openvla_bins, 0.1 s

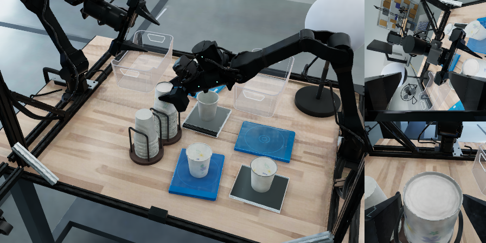R -48 -89 1226, -85 20 50, 28 -63 73, 66. L -89 -235 1142, 88 48 -2, -42 80 43, 79. Camera 917, 0 -75 -66

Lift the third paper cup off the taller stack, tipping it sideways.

128 128 129 128 128 128 192 128 128 128 128 128 128 255
